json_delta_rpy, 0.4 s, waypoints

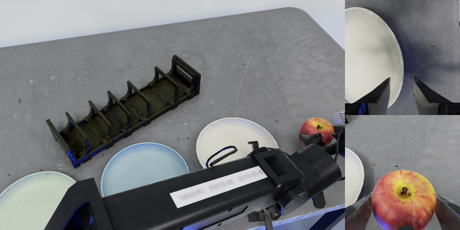R 277 -397 75, 81 9 -58, 11 -99 -1, 70. L 194 -207 63, 46 -19 -87, -87 9 -48, 28. Camera -35 19 617, 63 -15 -76, -24 -97 0

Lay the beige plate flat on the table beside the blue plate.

{"right": {"position": {"x": 2.3, "y": 153.1, "z": 25.7}, "rotation": {"roll": -0.4, "pitch": -0.1, "yaw": 8.1}, "grip": 0.63}, "left": {"position": {"x": 23.8, "y": 145.7, "z": 30.9}, "rotation": {"roll": -0.2, "pitch": 0.1, "yaw": 9.2}}}
